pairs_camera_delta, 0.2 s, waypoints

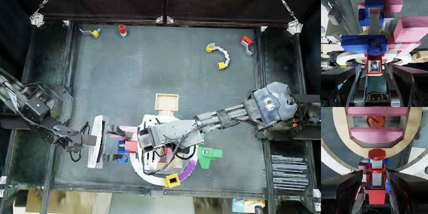R -57 122 774, -19 25 95, -7 96 -26, 36. L -99 121 765, 76 21 61, 7 -97 25, 45. Camera 1008, 0 -27 -96

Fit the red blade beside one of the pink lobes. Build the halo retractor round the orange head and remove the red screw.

R: position x=+7 y=-10 z=-25 rotation rx=+0.4 ry=-0.2 rz=+0.0 grip=+2 | L: position x=-21 y=-7 z=-17 rotation rx=+0.0 ry=+0.1 rz=+0.2 grip=+2
